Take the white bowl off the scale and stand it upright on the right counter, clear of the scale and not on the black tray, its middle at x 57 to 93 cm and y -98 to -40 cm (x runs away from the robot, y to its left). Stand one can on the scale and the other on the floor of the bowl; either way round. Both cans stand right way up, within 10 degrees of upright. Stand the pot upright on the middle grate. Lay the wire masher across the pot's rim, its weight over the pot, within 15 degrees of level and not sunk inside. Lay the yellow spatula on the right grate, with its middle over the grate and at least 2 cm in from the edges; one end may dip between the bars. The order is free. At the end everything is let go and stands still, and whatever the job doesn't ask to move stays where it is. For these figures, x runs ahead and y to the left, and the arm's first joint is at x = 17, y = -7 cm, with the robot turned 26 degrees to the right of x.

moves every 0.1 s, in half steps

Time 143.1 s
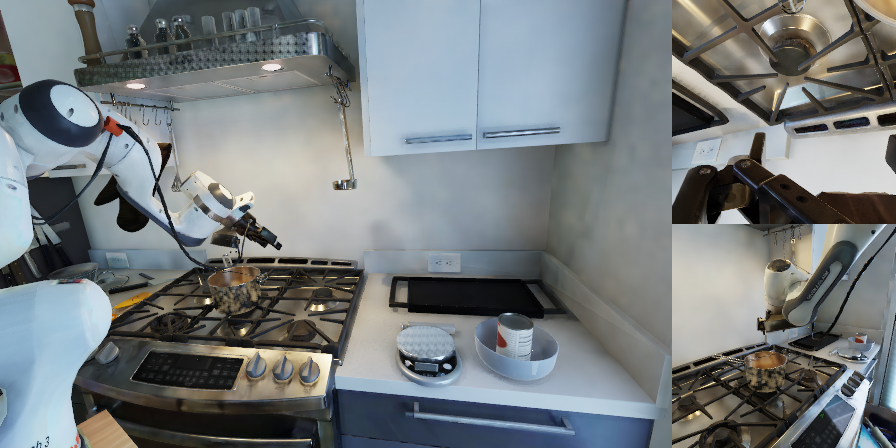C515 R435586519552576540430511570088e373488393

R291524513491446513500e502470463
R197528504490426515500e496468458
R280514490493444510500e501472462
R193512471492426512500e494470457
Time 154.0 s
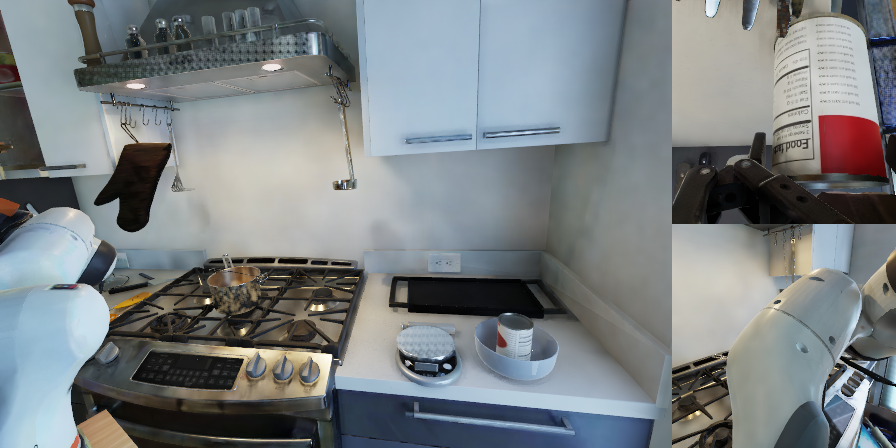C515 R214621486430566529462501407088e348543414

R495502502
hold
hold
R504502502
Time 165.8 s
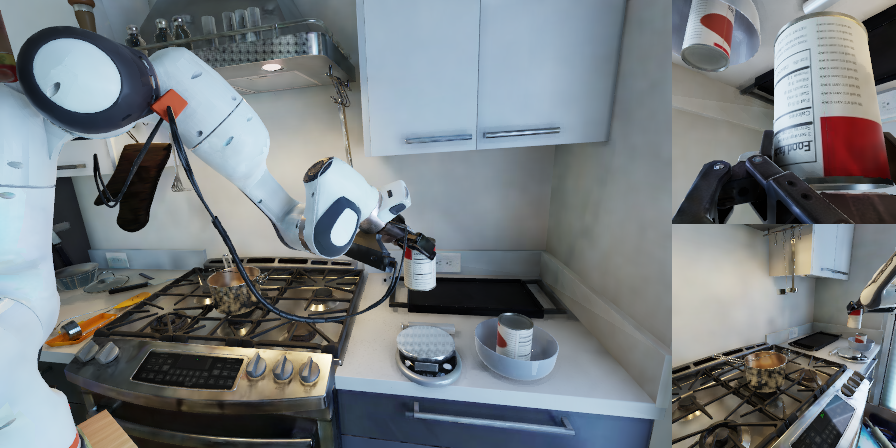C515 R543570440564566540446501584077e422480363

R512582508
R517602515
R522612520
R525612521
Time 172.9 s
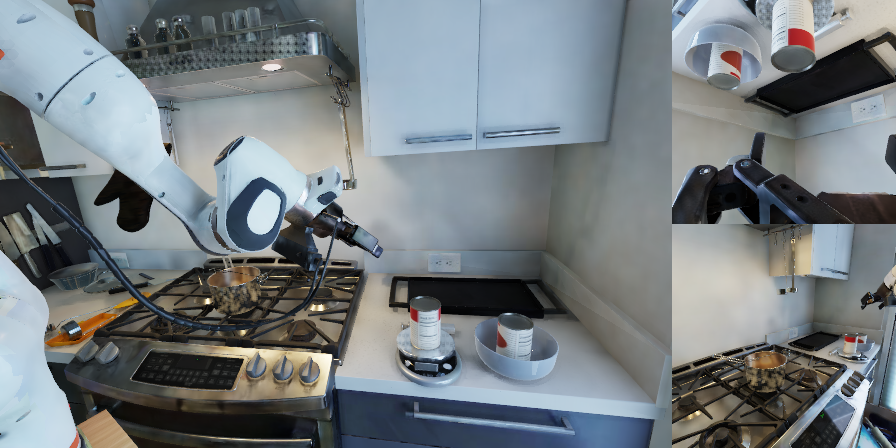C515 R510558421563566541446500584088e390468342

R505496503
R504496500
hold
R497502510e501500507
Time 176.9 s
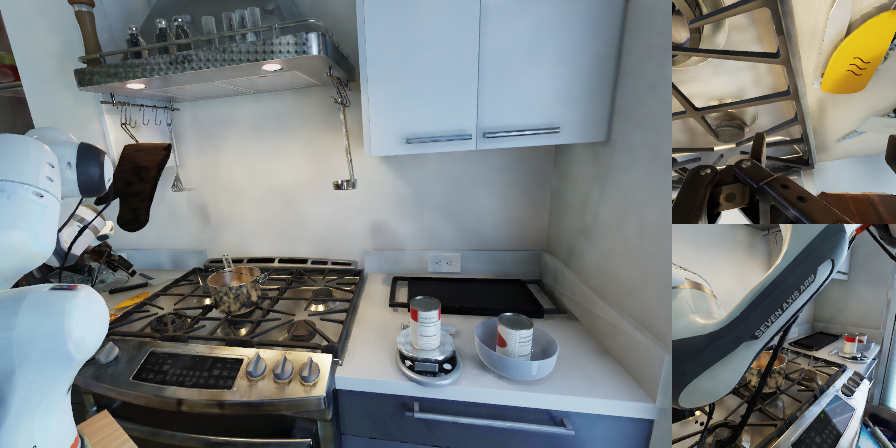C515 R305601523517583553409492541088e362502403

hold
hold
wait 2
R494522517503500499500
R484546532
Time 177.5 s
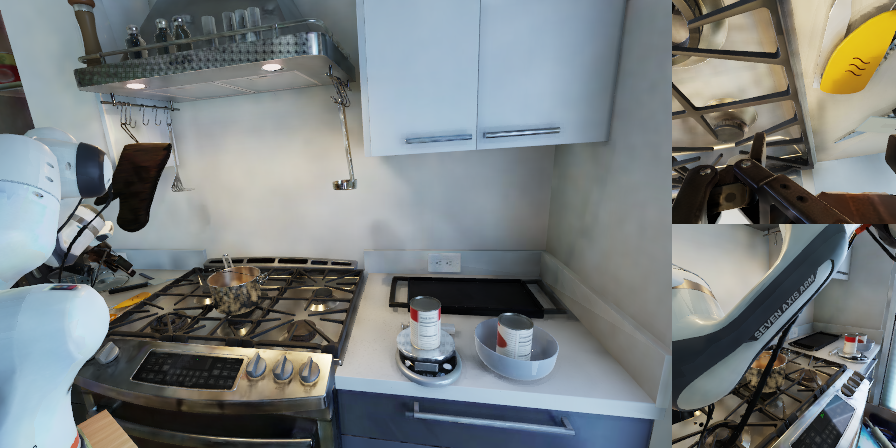C515 R305602524517583553409493541088e361503404

R473568545504502500500
R464582554
R462586559506502501500
R460584563506502501500
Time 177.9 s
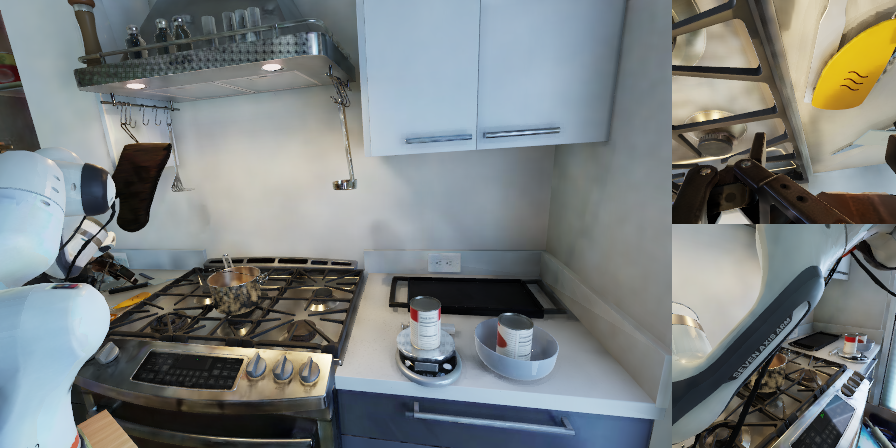C515 R301613529518582554409493541088e357513409

R461582565506502501500
R463578566506504501500
R472554553504502500500
R478552549
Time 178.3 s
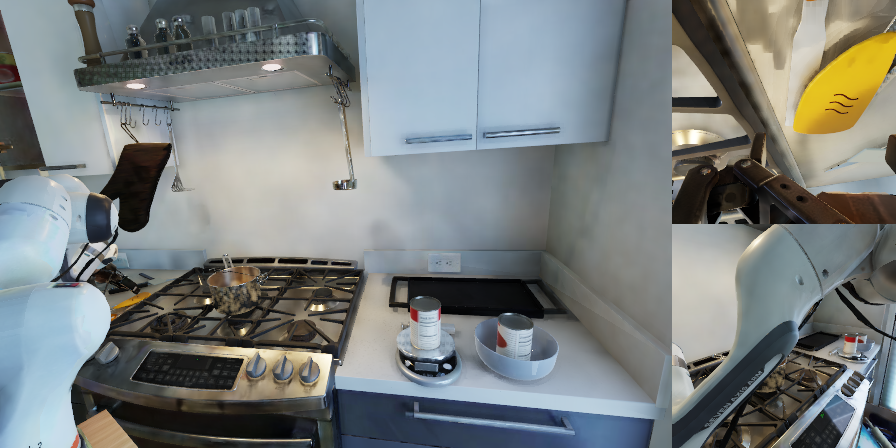C515 R297624536519581556410492543088e352528413

R485548544504500500500
R489544541
R494542535
R497538530
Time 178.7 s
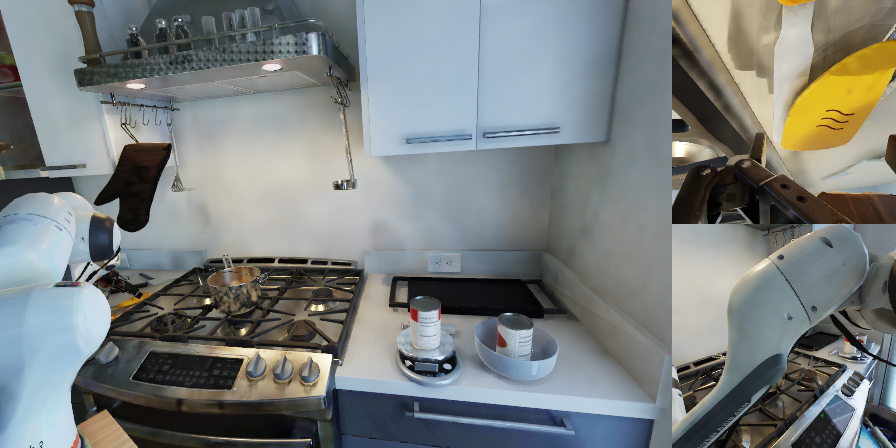C515 R295630540519580557410491543088e350538414

R499532524
R501528521
R503524517
R502518514
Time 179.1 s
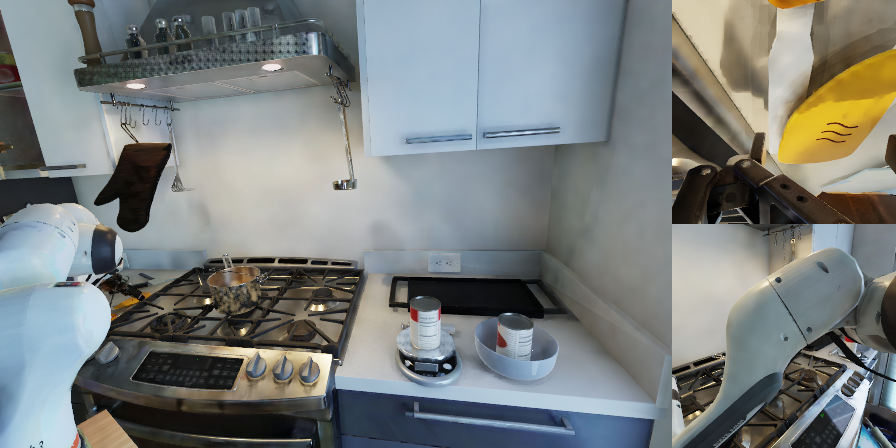C515 R295634542519579558410491543088e349545414

R501516512
R502516510
R503516508
R504518506
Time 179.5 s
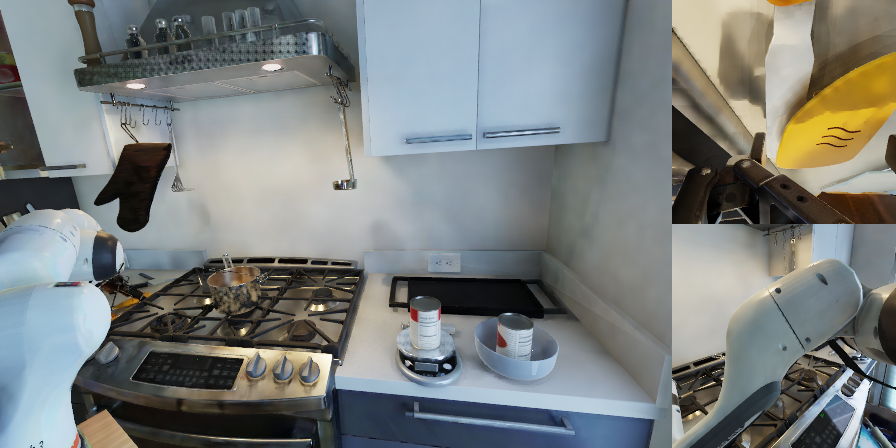C515 R295635544520579558410491543088e349548414

R503514504
R501512503
R502508501
R500506500
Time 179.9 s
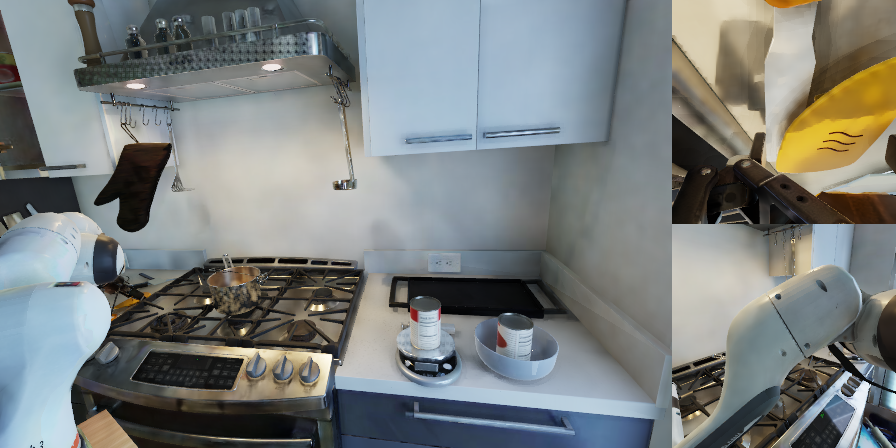C515 R296636544520579559410491543088e349550414

R501506498
R503506499
R503506499
R502504501
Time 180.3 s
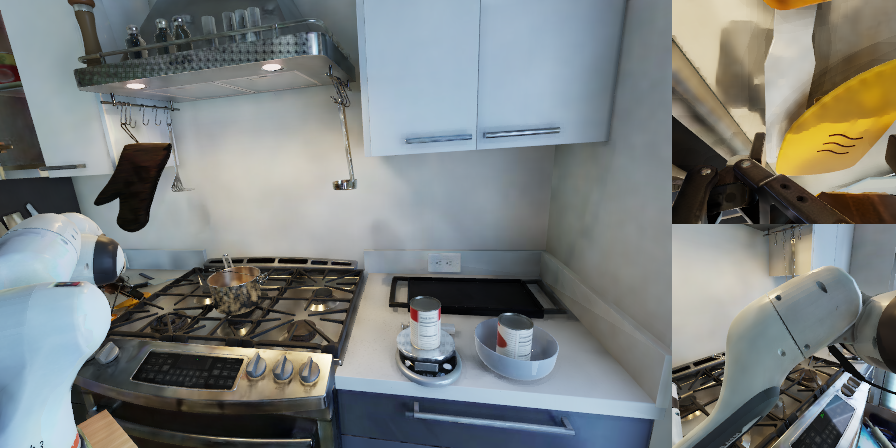C515 R295637544519580557410491543088e349550414

hold
hold
hold
hold
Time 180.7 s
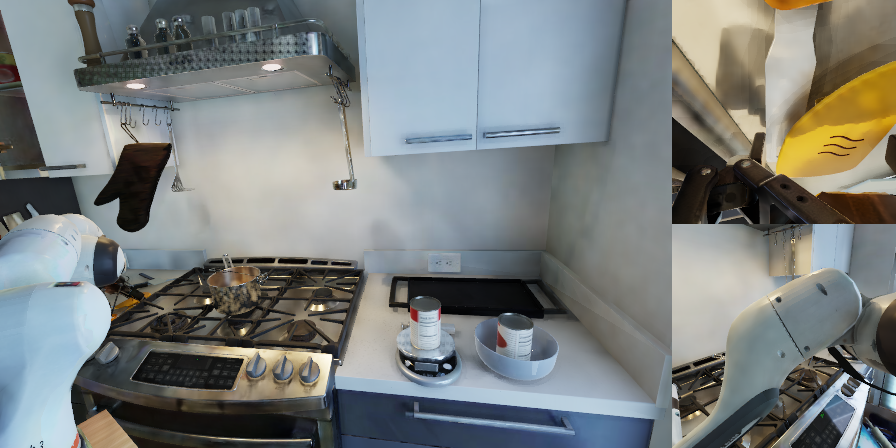C515 R296637544519580557410491543088e349551414

hold
hold
R503500499500500500460
R503498499500500500460
R503498499500500500460
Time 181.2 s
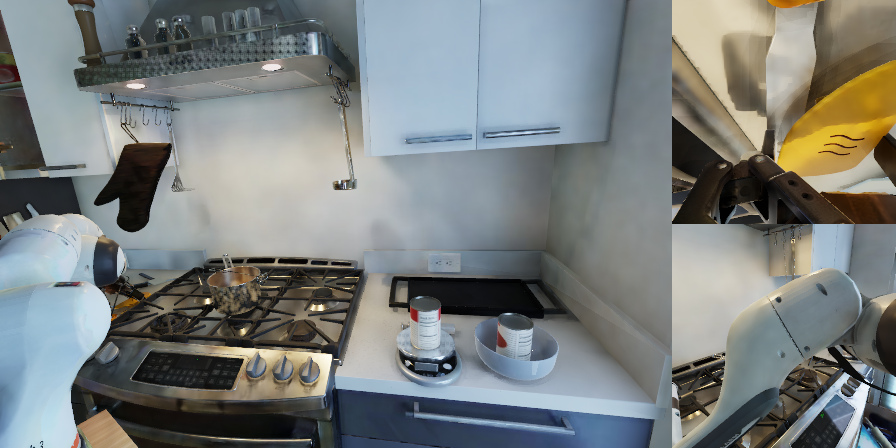C515 R296637544519580557410491543073e349551414

R501498498500500500460
R501498498500500500460
R501498498500500500460
R505458489500500500460
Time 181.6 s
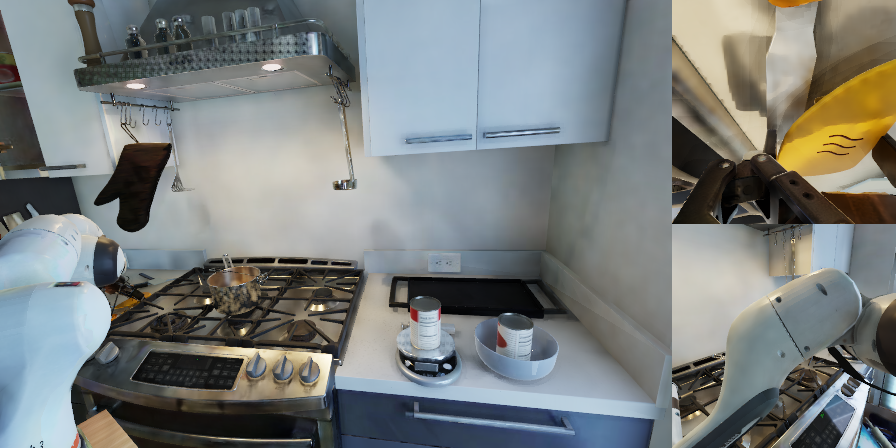C515 R296637544519580557410491543072e349551414

R511418478
R527382469
R541358458
R574366450
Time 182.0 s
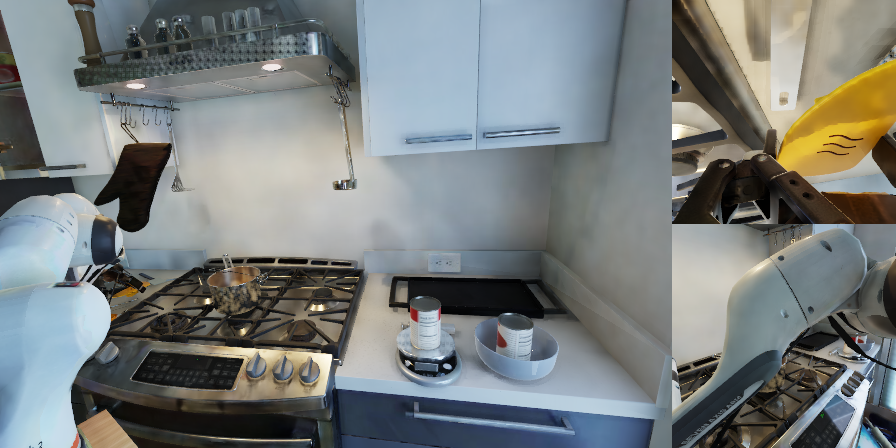C515 R298623544519580557410491543072e352537414

R598386441
R610416440
R609438442
R595450447
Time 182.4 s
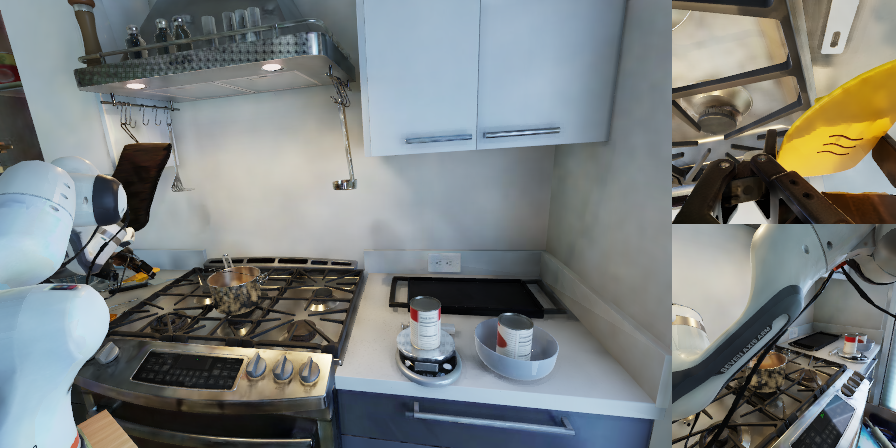C515 R314610541520580557410492544072e361517412

R587454451
R581452458
R577450462
R577448467
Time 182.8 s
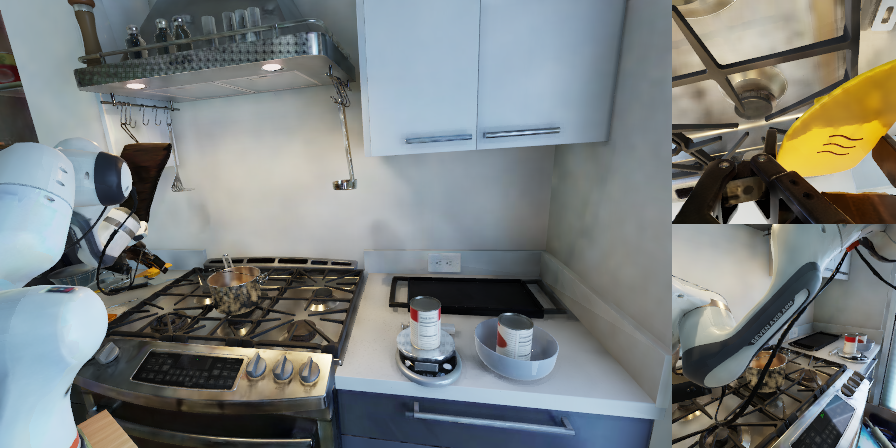C515 R326605538520580556411492544072e367507409

R579448470
R577448471503494499490
R578450474503492499490
R578450474503492499490
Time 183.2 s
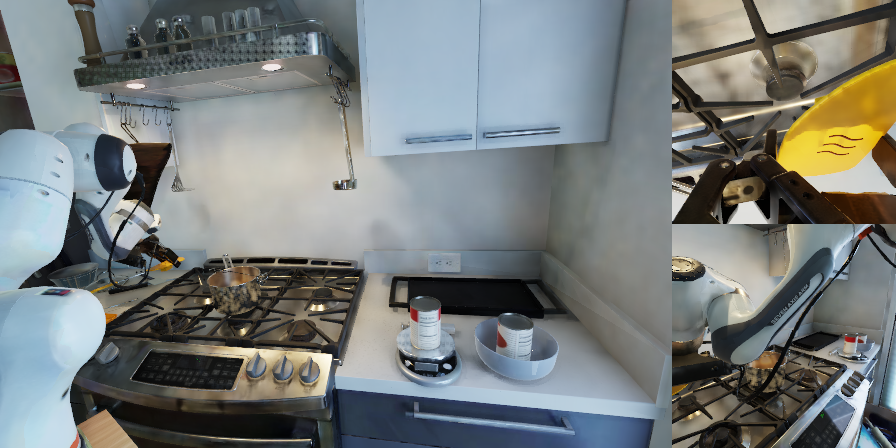C515 R341599536521580556411492545072e374499405

R574452476503492499490
R576452477502490501490
R576454477502490501490
R571456477502492501490
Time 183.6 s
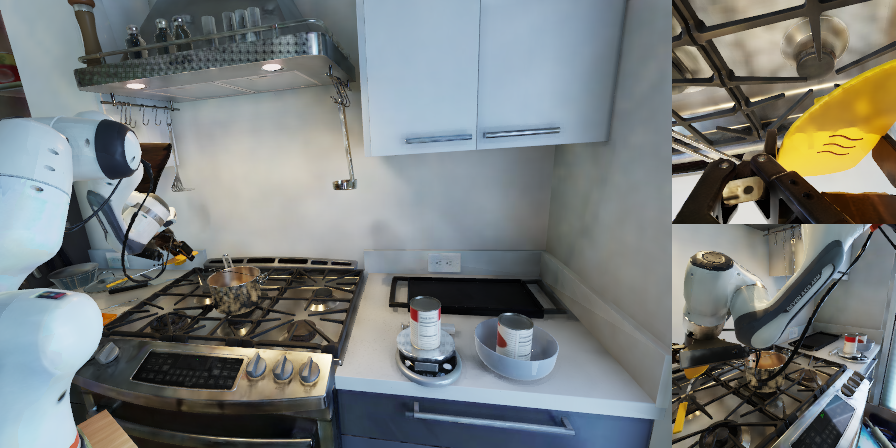C515 R353595536520580557410492543072e379495401

R571456477499492502490
R571456479499492502490
R566456479501492503490
R568456480501490503490
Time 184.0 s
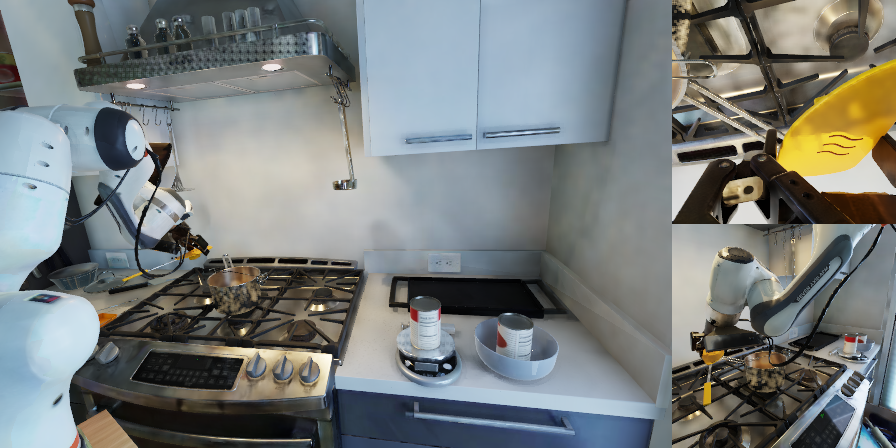C515 R367590535520580557410492542072e385491398

R568458480501490503490
R565460481501490503490
R567460482501492503490
R566462484502492501490
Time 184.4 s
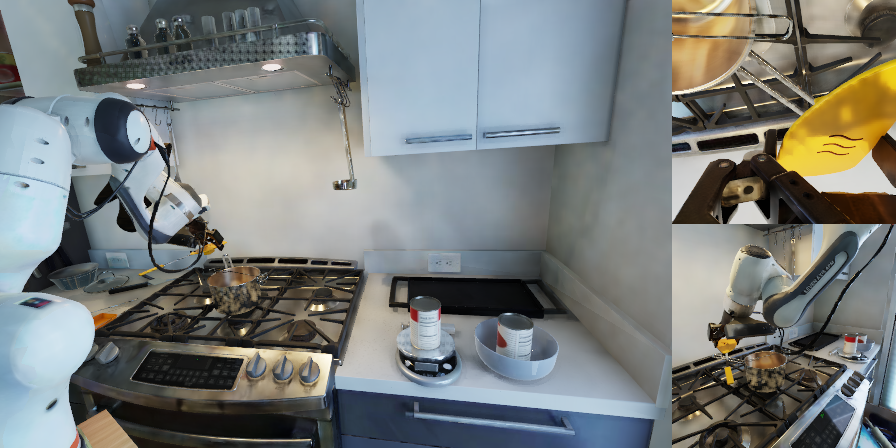C515 R381586534519580557409492541072e390488395

R563462484502492501490
R563462484504490502490
R565464485503490504490
R565464485504490502490
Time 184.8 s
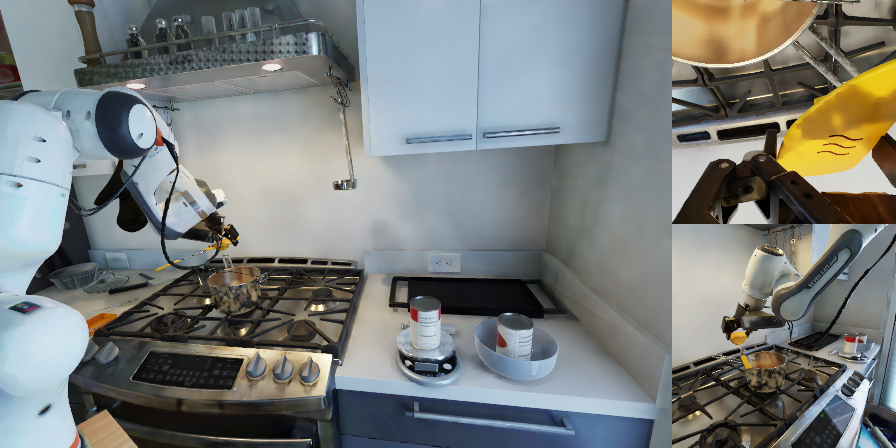C515 R397582533517580557408492539072e396486392

R567466486502492501490
R569466487502492501490
R564466487504492502490
R566468488504490502490
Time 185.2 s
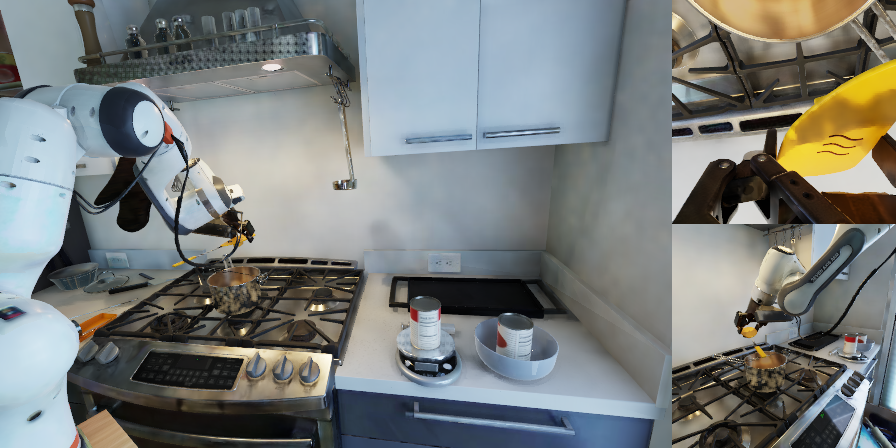C515 R411580531516581557408492538072e401485389

R570470490504490500490
R568472489504492500490
R570474490504492500490
R569476492504492502490
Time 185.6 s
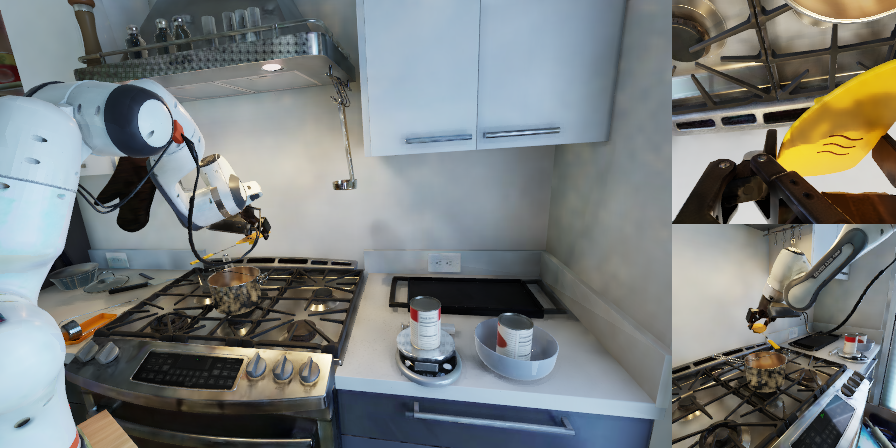C515 R425578529515581557407492536072e406485387

R568478493504492502490
R572484495504492500490
R572492498504492500490
R569496501505492503490
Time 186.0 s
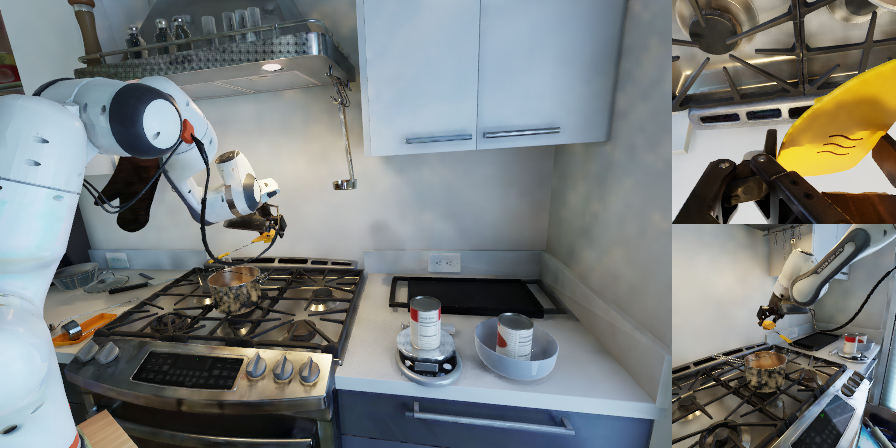C515 R438577526515581556406493534072e412485384

R571502501505492503490
R574504503506492501490
R573504505508492502490
R571512506508492502490
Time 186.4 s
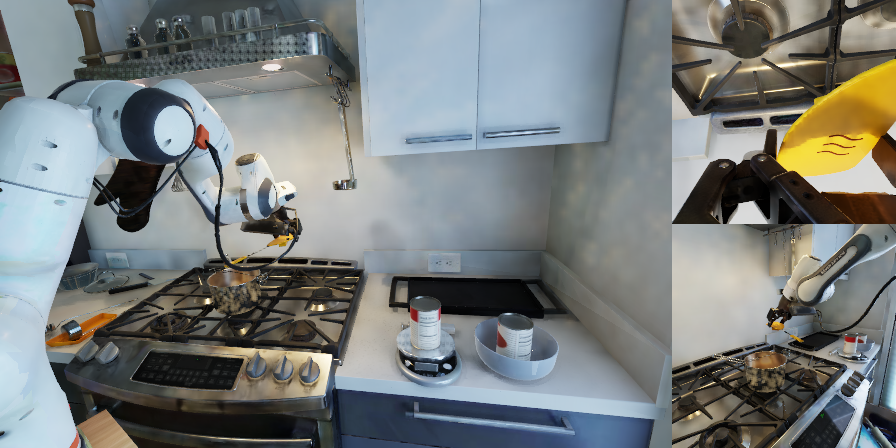C515 R451581522513582556406493533072e418487382

R569520505508492502490
R564524505508492502490
R557534501510494503490
R550542498510494503490
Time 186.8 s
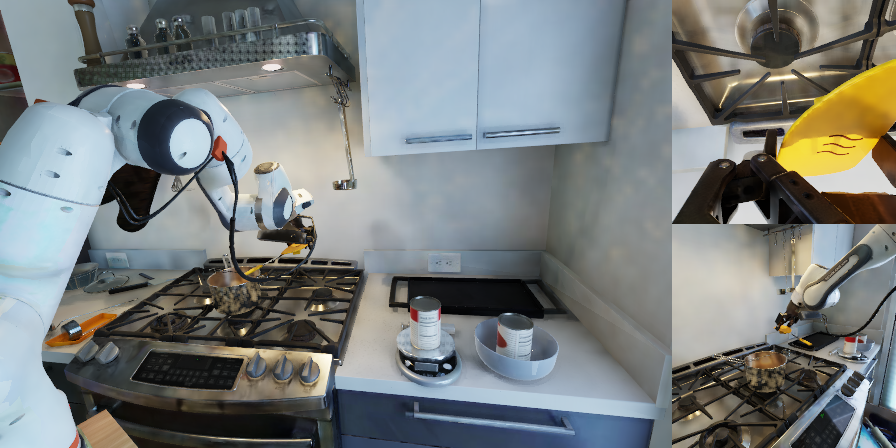C515 R462588518512582556405493531072e425491381

R541542498510494503490
R525528503509494500490
R517522506509494500490
R511516505509494500490
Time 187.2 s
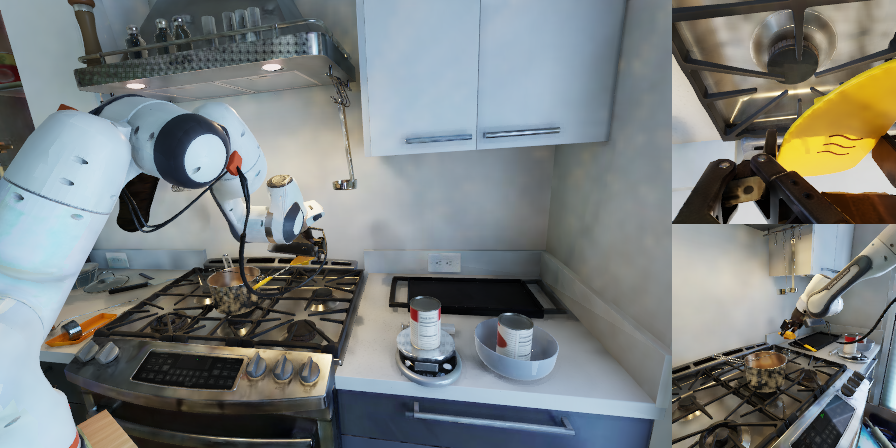C515 R467595515510582556405492530072e431494381

R509512504507496499490
R507510504508496497490
R506506505508496497490
R506504505508496497490
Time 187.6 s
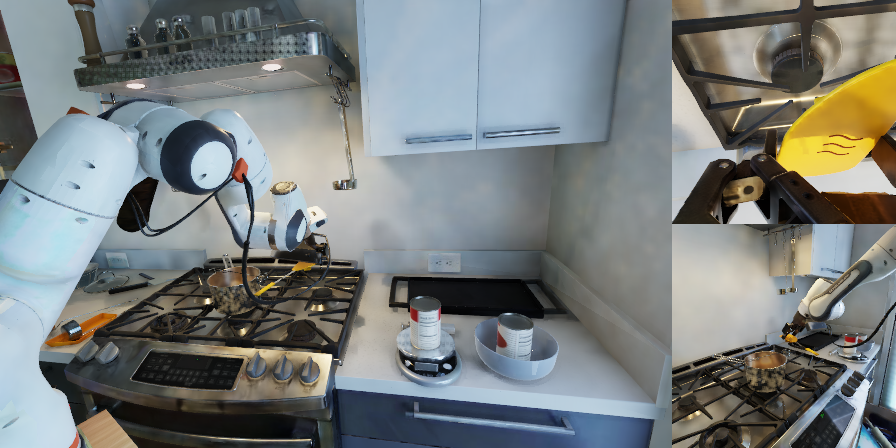C515 R469600514509582557405491529072e433497381

R507502504508496497490
R507500504508496497490
R507500504506496496490
R505498507506496496490
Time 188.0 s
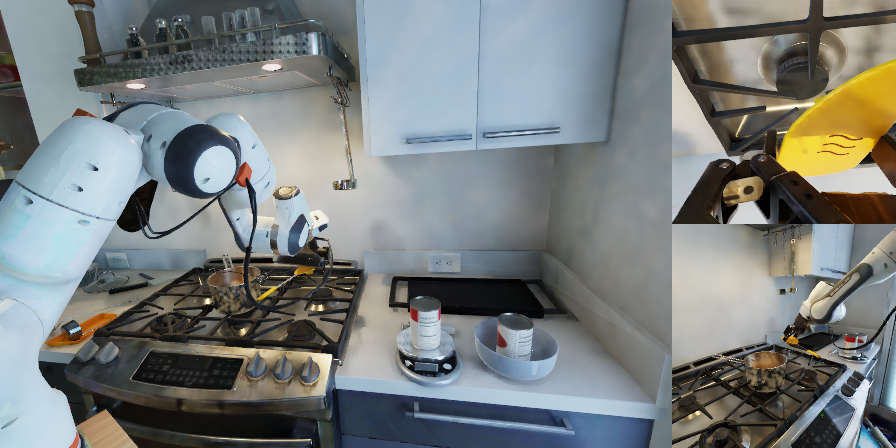C515 R470602513509582557405491528072e435498381

R502492510506496496490
R501488512508496497490
R500484513508498497490
R500484513508498497490
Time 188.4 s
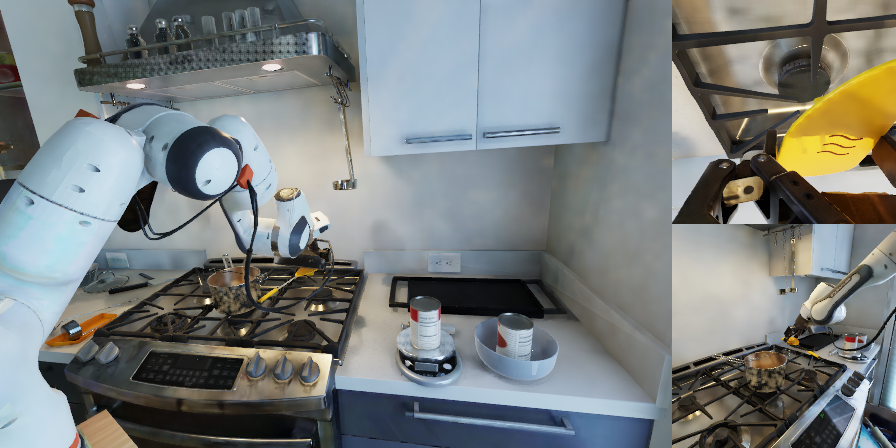C515 R470603512509582557404491528072e435498381

R498484513508498497490
R498484513506498496490
R497488510505498498490
R498492508
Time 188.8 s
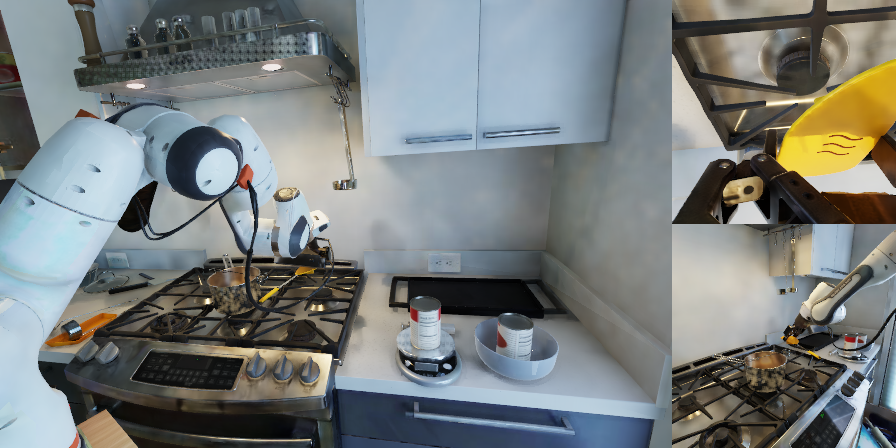C515 R470602514509580559404492526072e435498381

R498494504
hold
hold
hold
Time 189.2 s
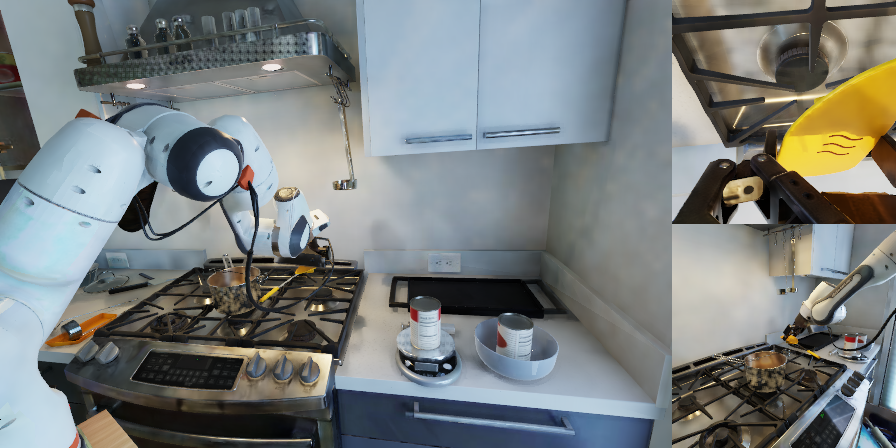C515 R470601514509580560404491526072e436498381

hold
R499528502
R499554502
R499578502
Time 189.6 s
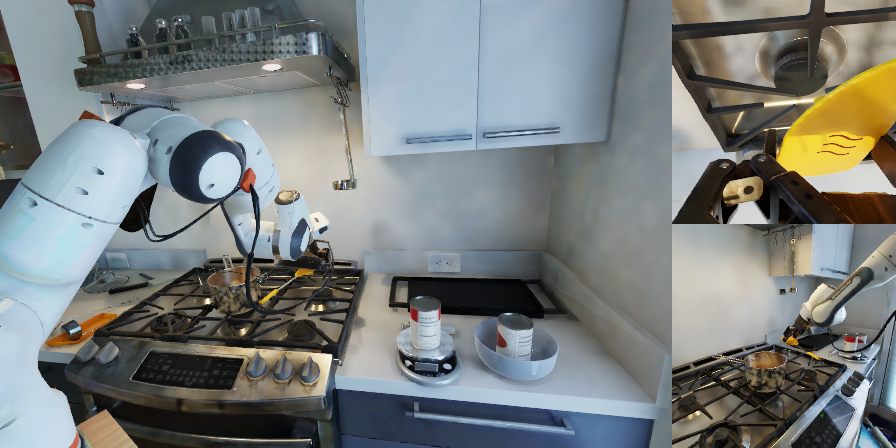C515 R470604513509580560404490526072e437500382

R501592503
R501590507
R502580510
R506562514
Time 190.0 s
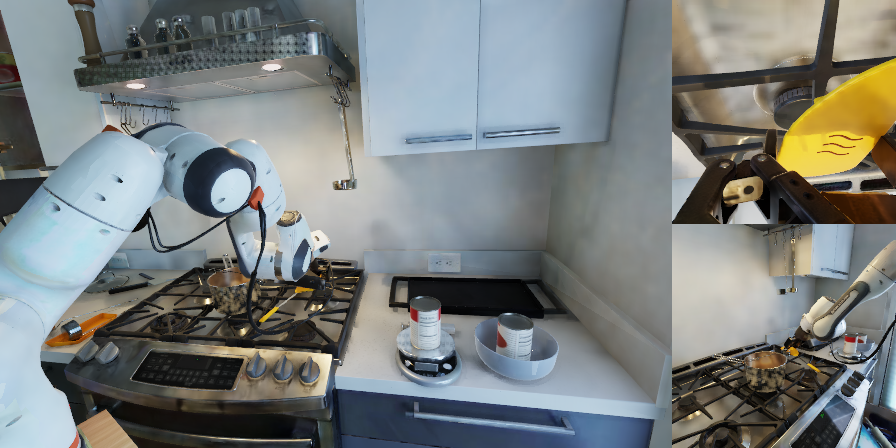C515 R469618512507580560404489526072e439506386

R508546515
R511532514
R512524512
R512518512
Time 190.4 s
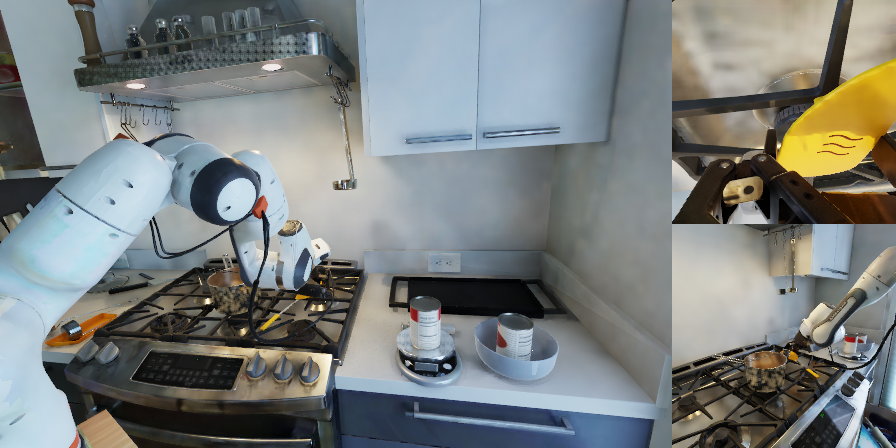C515 R469623513507580560404489526072e439510388

R510516512
R510514512
R508512511
R509510509
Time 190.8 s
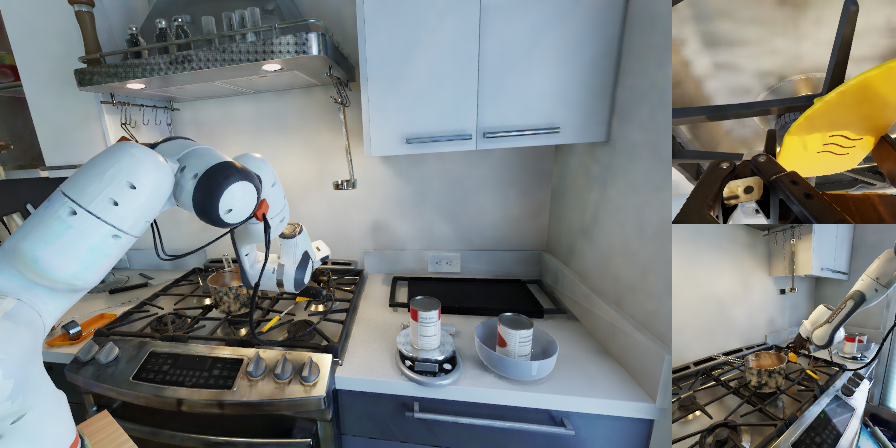C515 R469625513507580560404489526072e440511389

R509506509
R509504509
R509504509
R509504509500500496515
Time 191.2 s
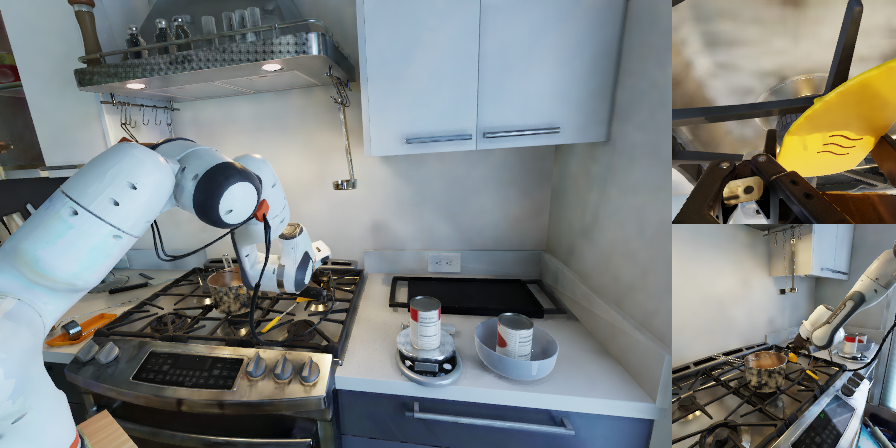C515 R469625513508580560404490526072e439511390

R507504508499500497516
R504504504499500497515
R504504502498500499511
R501504498
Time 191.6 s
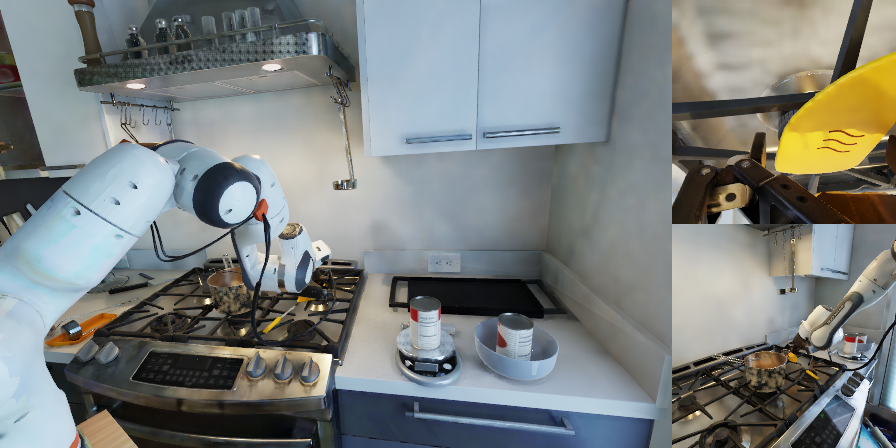C515 R470626514509580560404491526088e439512391

R499504497
R498480490
R495454484
R491432478
R488414470
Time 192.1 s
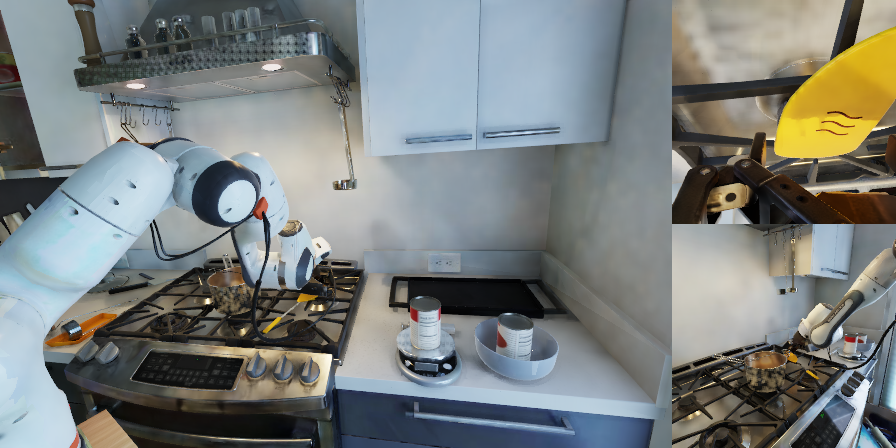C515 R470621516509578561404491526088e439510389

R483408458
R478408449493500501500
R478434449493500501500
R480462454491500500500
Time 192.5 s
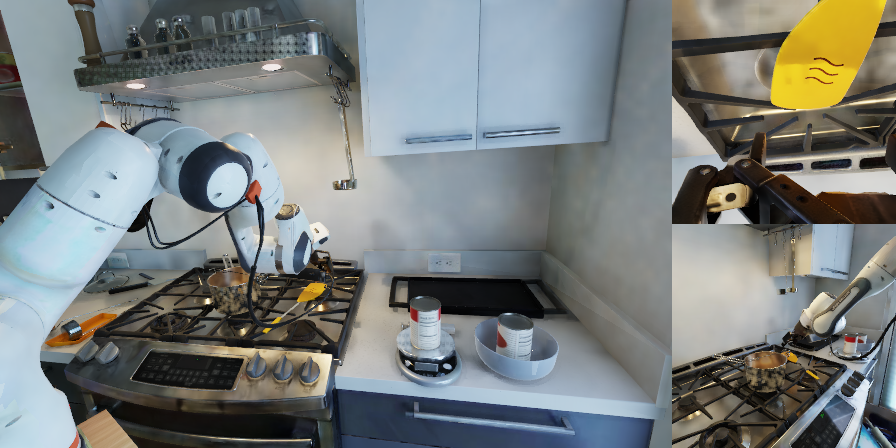C515 R470609514510578562404491527088e438503384

R482486460491498500500
R483496467493498501500
R486496471493498501500
R488494474495498502500
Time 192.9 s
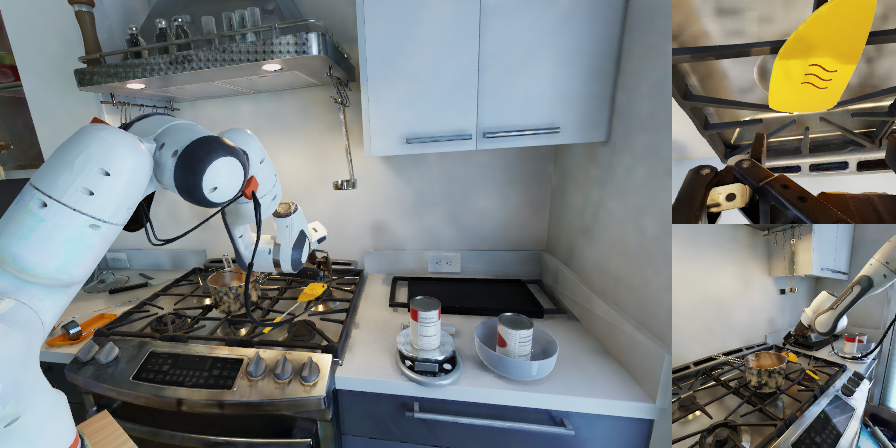C515 R469609512509579561404490527087e437501383

R491492478
R495490484
R496494489
R497496496
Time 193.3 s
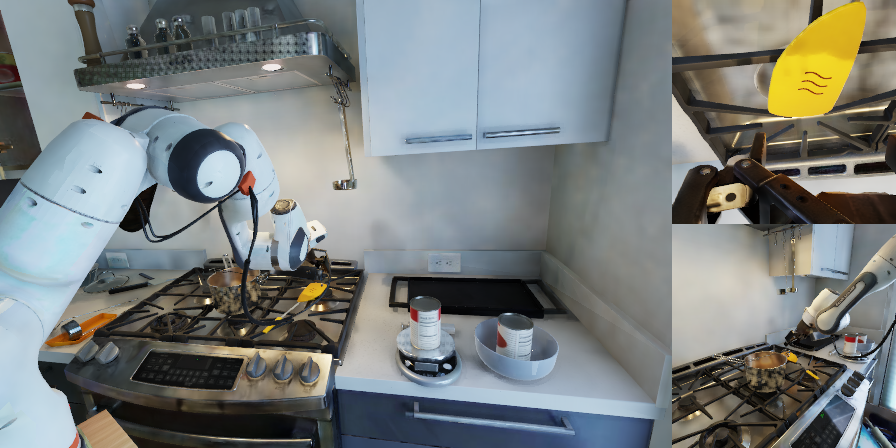C515 R468608509509580560404491527087e436499381

hold
R500502504
R503502504
R503502504
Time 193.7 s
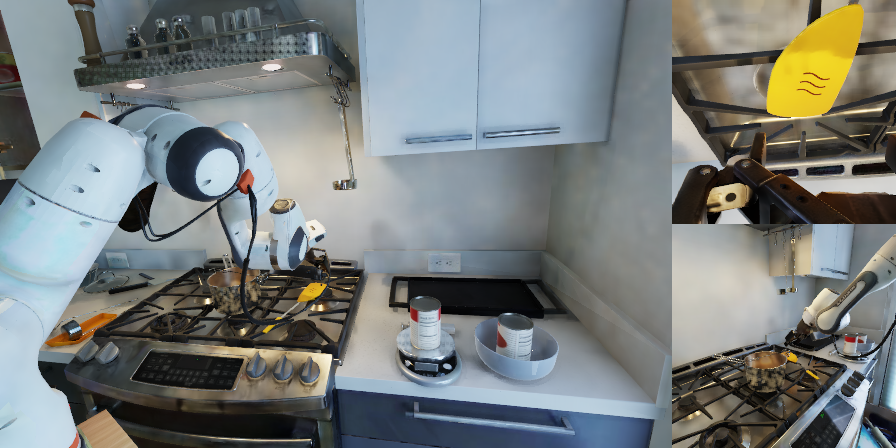C515 R467608509509580559404491526087e436499381

R503502504
R502502505
R502502505
R502502505
R502502505
R502502505
R502502505
R502502505
R502502505
R502502505
R502502505
R500502504
